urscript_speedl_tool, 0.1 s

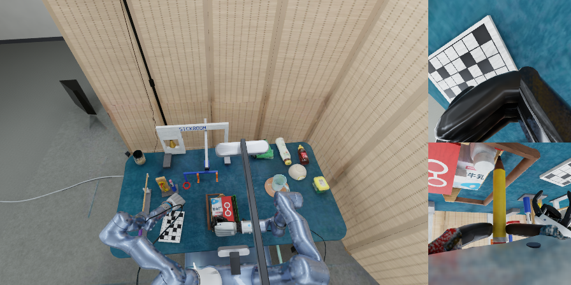R -24 1085 341, -43 60 67, -87 -6 -49, 14, tips -5 99 111, -22 109 141, -25 79 89, -39 79 74, -58 82 68. L -258 1193 420, -2 96 -29, 53 26 81, 63, tips 6 84 133, 23 137 146, 24 77 86, 39 75 74, 56 75 66. Camera 1249, -2 79 62, 100 3 0

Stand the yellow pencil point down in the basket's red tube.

speedl(in_tool([0.028, 0.025, 0.014, -0.04, -0.08, -0.24]), a=5) # right
rq_move(255) # right
set_thumb([0.000, 0.000, 0.000]) # right
set_index([0.000, 0.000, 0.000]) # right
set_middle([0.000, 0.000, 0.000]) # right
set_ring([0.000, 0.000, 0.000]) # right
set_little([0.000, 0.000, 0.000]) # right
speedl(in_tool([0.000, 0.000, 0.000, 0.00, 0.00, 0.00]), a=5) # left
rq_move(79) # left
set_thumb([0.000, 0.000, 0.000]) # left
set_index([0.000, 0.000, 0.000]) # left
set_middle([0.000, 0.000, 0.000]) # left
set_ring([0.000, 0.000, 0.000]) # left
set_little([0.000, 0.000, 0.000]) # left
